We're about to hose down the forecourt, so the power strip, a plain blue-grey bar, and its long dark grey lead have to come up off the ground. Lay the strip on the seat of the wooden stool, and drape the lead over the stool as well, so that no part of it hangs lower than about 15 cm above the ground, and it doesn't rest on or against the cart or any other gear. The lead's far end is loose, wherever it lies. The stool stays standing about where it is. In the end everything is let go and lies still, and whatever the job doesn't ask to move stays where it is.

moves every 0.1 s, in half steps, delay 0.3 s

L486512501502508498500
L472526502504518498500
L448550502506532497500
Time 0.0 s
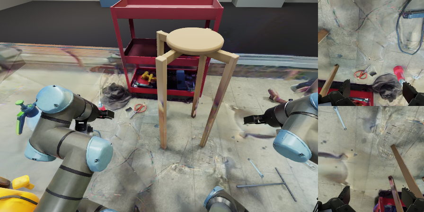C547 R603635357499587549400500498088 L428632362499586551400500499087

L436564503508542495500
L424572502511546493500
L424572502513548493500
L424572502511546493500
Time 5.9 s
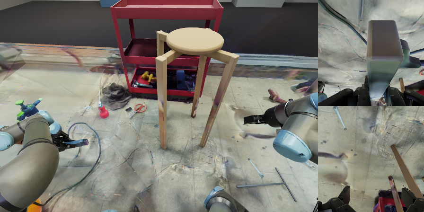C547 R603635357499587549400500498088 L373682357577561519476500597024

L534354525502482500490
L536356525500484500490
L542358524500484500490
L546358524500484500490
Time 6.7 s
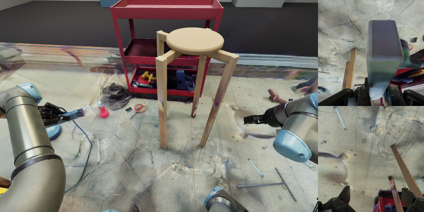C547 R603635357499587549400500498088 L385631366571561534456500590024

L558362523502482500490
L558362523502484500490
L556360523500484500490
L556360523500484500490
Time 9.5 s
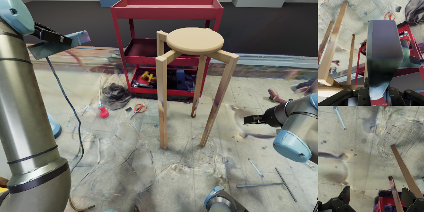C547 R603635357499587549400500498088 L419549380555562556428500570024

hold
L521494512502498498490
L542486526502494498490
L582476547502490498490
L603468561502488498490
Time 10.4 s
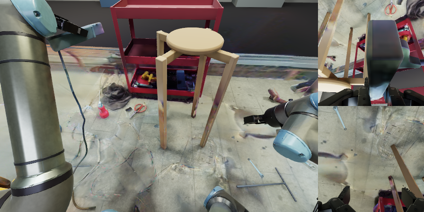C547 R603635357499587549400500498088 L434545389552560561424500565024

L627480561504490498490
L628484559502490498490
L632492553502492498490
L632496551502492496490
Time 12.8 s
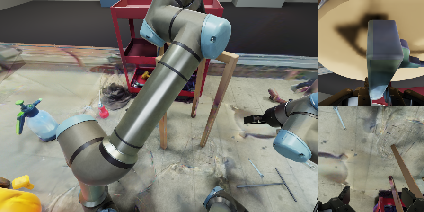C547 R603635357499587549400500498088 L539553416542561567415500553024

hold
hold
hold
hold
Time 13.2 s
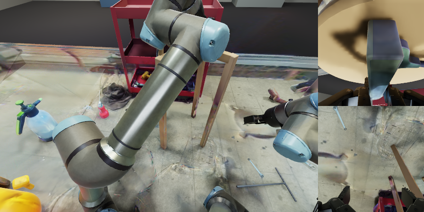C547 R603635357499587549400500498088 L539554416542561567415500553024

L498500502500498500530
L498500502500498500530
L498500500498500500530
L500498498498502500520
L502498500500500500508
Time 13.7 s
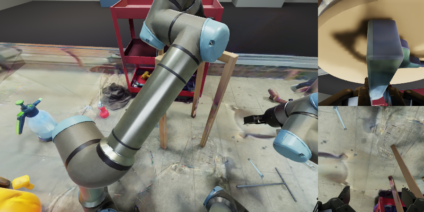C547 R603635357499587549400500498088 L538554416542561567415500553029

hold
L496494496
L491484485
L482466472502500498500
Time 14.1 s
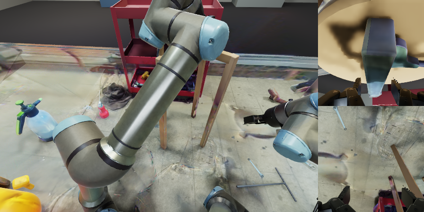C547 R603635357499587549400500498088 L538554416542562567415500553054

L479454466504500496500
L475446462506500497500
L475446460506500497500
L479456466
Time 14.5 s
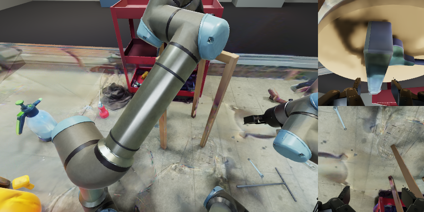C547 R603635357499587549400500498088 L537551413542561567415500553055

L482466474
L491482487
L496492496
hold
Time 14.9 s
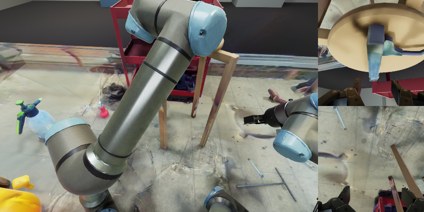C547 R603635357499587549400500498088 L533542406543558569415500553055

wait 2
L474504496
L447506490498500502500
L395510479496500504500
L366508475492500505500
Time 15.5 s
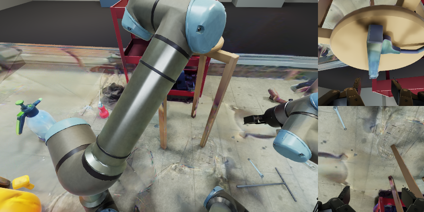C547 R603635357499587549400500498088 L532541405543558569415500553055

L344514471492500505500
L346512471492500505500
L346514469492500505500
L348514469490500505500
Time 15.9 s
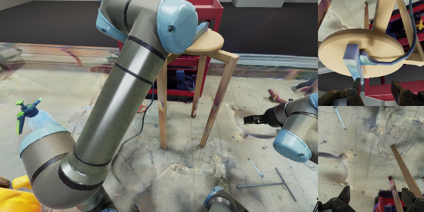C547 R603635357499587549400500498088 L513542402542561567415500553055

L354524470490500505500
L364534473491502507500
L380554476493504507500
L389568479493508507500
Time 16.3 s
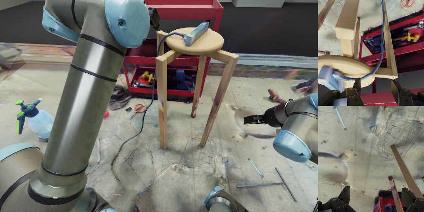C547 R603635357499587549400500498088 L486545397540567563415500553055

L407592482492510505500
L417602485492512505500
L435624489494514505500
L443632489494516505500
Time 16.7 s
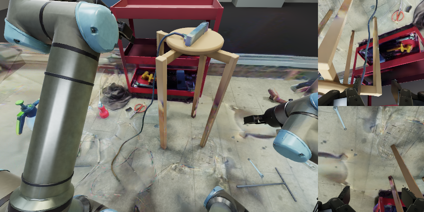C547 R603635357499587549400500498088 L465556393539571558417499556055

L451644490494518505500
L452644492494518505500
L454646492494518505500
L456646492494518505500
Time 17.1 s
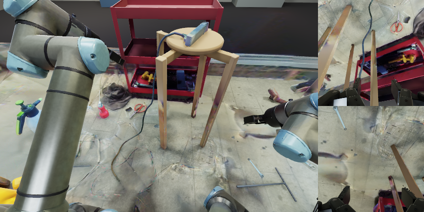C547 R603635357499587549400500498088 L453578391541575551423500564055

L462646493496516506500
L468648493496514506500
L476648496498512504500
L480650496498512502500
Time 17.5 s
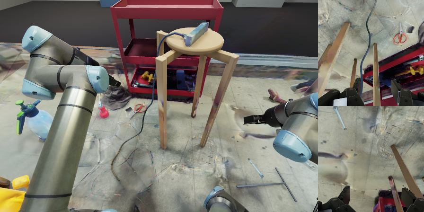C547 R603635357499587549400500498088 L445605390544579543430500572055

L488652497500510502500
L492654497498508502500
L496656500500508500500
L496656500500508500500
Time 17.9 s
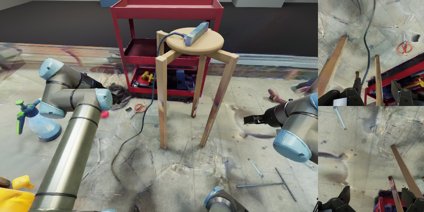C547 R603635357499587549400500498088 L441632389546581538436500577055

L498654500500508500505
L500654498498506500505
L500656500500506500506
L500656498500506500500
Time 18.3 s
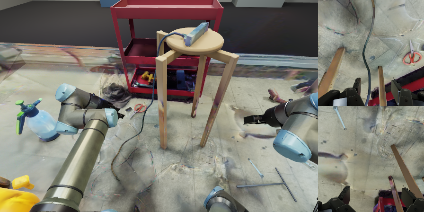C547 R603635357499587549400500498088 L440659389547581535440500580055

L498656500500508500500
L498654498500508500500
L498628498500506500500
L500600498
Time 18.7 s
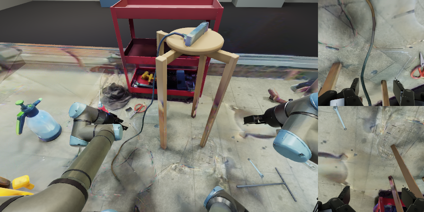C547 R603635357499587549400500498088 L440687389548581533444500583061

L500550500
L500522500
hold
hold
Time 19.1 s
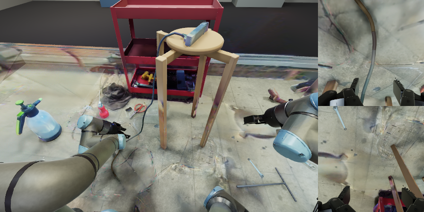C547 R603635357499587549400500498088 L440709388549581532446500584061

L506504502500510502500
L512508505500520502500
L523516510502536504500
L529522510501542506500
L531528511501538506500
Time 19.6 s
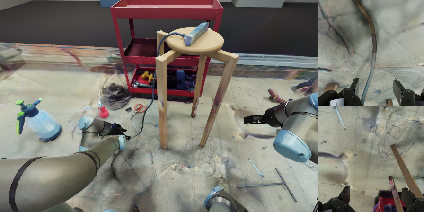C547 R603635357499587549400500498088 L441710389550581530449500586061

L531532511500528504500
L529538510500514502487
L529542510500506500487
L522536506500500500484
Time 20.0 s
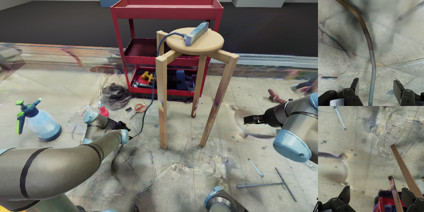C547 R603635357499587549400500498088 L445714390553583519470498595061

L516528503
L510514501500500500460
L504508500500500500460
L502504498500500500460
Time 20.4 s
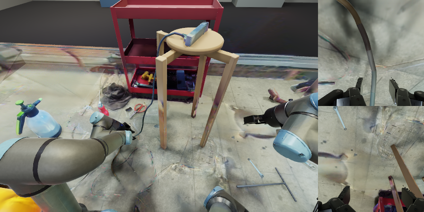C547 R603635357499587549400500498088 L450720392553583517474497596046

L500504500498500500474
L500504500498500500490
L500504500500500500492
L500502498500500500492
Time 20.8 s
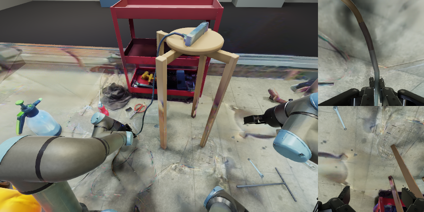C547 R603635357499587549400500498088 L451721392553583517474497596009

L500500500500500500492
hold
hold
hold
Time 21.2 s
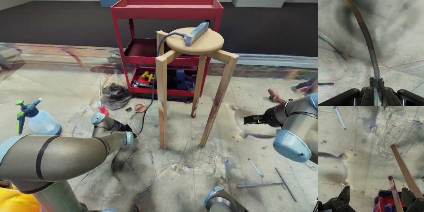C547 R603635357499587549400500498088 L451722392554583517474498596009

L494474498
L488448497
L486400495496490500492
L492372495492480499492
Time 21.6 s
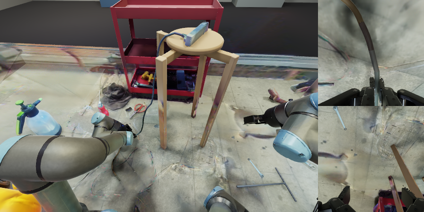C547 R603635357499587549400500498088 L451722392554583516474498597009

L499352494488468499492
L504352494488464497492
L511352493484458497492
L515352493482454497492
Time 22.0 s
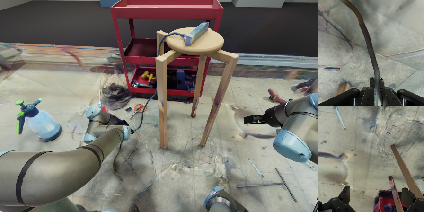C547 R603635357499587549400500498088 L449704391552583517466501594009

L517352493480452496492
L519354494480450496492
L519352494480450496492
L519352492480450496492
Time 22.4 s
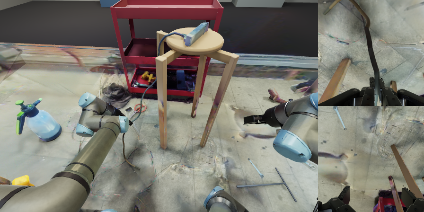C547 R603635357499587549400500498088 L451678390549585522443511581009

L517352491482450497492
L519352492482450497492
L521354492480450496492
L521354490480452494492
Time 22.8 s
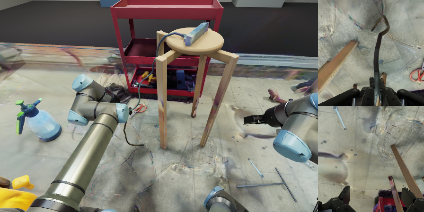C547 R603635357499587549400500498088 L454652389543587526421522558009

L523356486481452492492
L528358482483454491492
L536360479483454487492
L538362475485456483492
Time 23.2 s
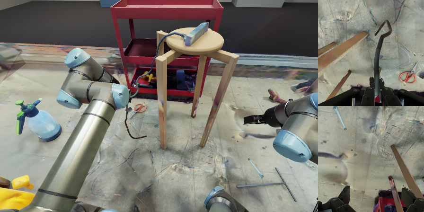C547 R603635357499587549400500498088 L457626387537589528409529528009

L545364470486458479492
L547366466486458479492
L551366462486458477492
L549368464488458477492
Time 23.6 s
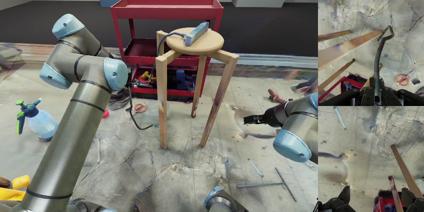C547 R603635357499587549400500498088 L463600384537588529408539498009

L551372466488460477492
L553376470488462479492
L558394483490468481492
L561410493491472483492
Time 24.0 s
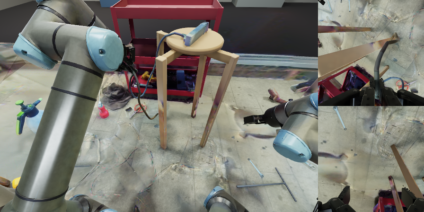C547 R603635357499587549400500498088 L472576377541585532418550471009

L567436512495478488492
L570450522495482490492
L575478540496490496492
L578492551
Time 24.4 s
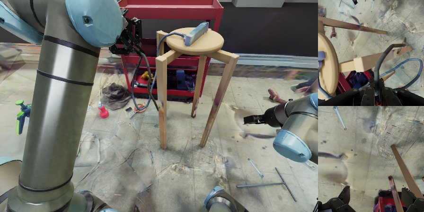C547 R603635357499587549400500498088 L482557374544582536432557453009

L574510552
L564514547
L551522538
L544524532
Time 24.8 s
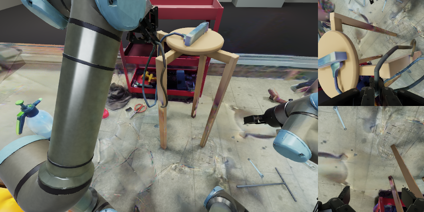C547 R603635357499587549400500498088 L496553382544582537437558448009

L527532518
L517536511
L506532502
L502524500
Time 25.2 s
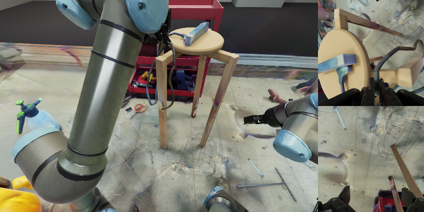C547 R603635357499587549400500498088 L505556388544582537437558448009

L498512498
L498504498
hold
hold
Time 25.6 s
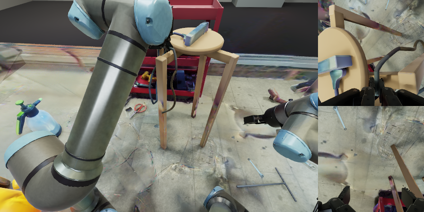C547 R603635357499587549400500498088 L506562390544582537437557447009

hold
hold
hold
hold
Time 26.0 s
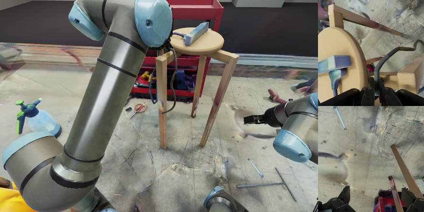C547 R603635357499587549400500498088 L506562389544582537437558448009

hold
L500500500500500498522
L500500500500500498522
L500498500500500500522
L502500500500500500511
L502500502
L502502502
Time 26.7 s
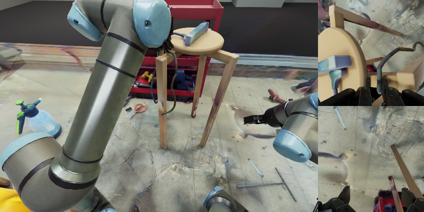C547 R603635357499587549400500498088 L506562389545581537438558448025

L500486500
L500480500502500498500
L498462498504500494500
L494450496507500493500
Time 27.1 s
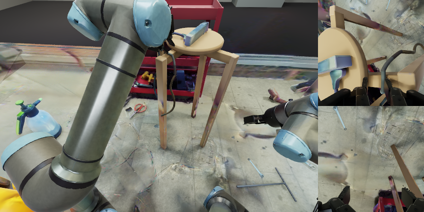C547 R603635357499587549400500498088 L506562389545581537438558448031

L476444480506500495516
L459454466504500496516
L434464446500500498530
L421464435500500498517
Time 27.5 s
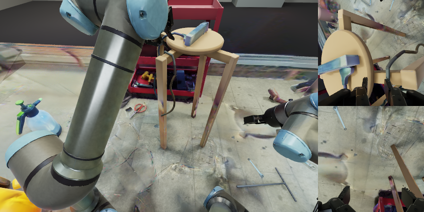C547 R603635357499587549400500498088 L505554388547579540440562449031

L429472440500500500522
L446478453502500500509
L472490476500500500507
L487494489
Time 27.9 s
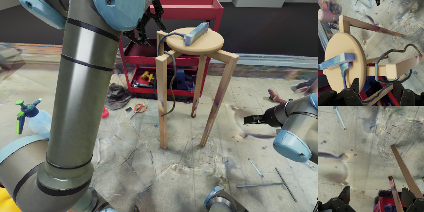C547 R603635357499587549400500498088 L494548379548578540440563450062

hold
hold
hold
hold
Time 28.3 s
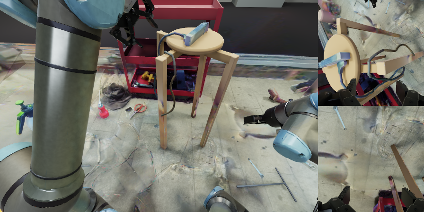C547 R603635357499587549400500498088 L489546375548578540440563450070

hold
hold
hold
hold
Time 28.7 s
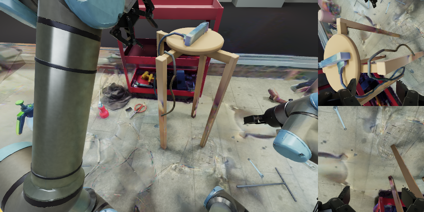C547 R603635357499587549400500498088 L489546375548578540440563450070

hold
hold
hold
hold
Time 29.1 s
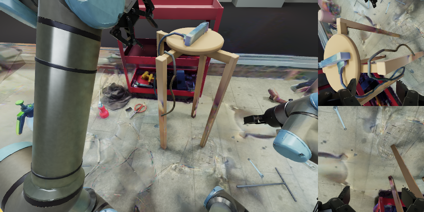C547 R603635357499587549400500498088 L489546375548578540440563450070

hold
hold
hold
hold
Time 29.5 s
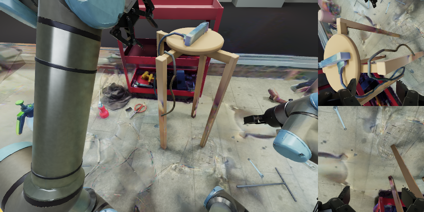C547 R603635357499587549400500498088 L489546375548578540440563450070

done
